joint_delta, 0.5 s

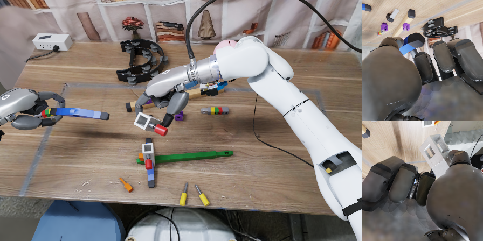R joints -8 -27 -45 -82 2 34 64, 437 80 249, -47 26 -85, -48 -88 0, 31, tips -38 -145 234, -37 -186 234, -9 -140 134, 11 -142 126, 27 -153 114. L joints 66 61 -8 -74 13 -51 -8, 504 360 191, 23 -59 -78, 95 -6 32, 18, tips -37 155 225, -38 181 226, -13 148 138, 9 151 137, 24 157 119. Camera 111 -3 786, 53 2 -85, 3 -100 0

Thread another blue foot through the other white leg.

R553502431535525511488469t500500500i500500500l500500500 L354462597539547418497482t500500500
